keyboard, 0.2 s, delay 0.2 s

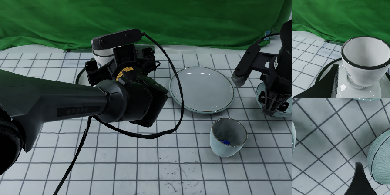R 290 413 366, 19 96 22, 54 -29 79, 42. L -67 369 456, -33 32 89, 94 -1 35, 97. Camera 505, 1 74 67, 100 -1 0

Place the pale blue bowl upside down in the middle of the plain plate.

R> a1 x1 L> d13 f5 s13 k2 e2 l5
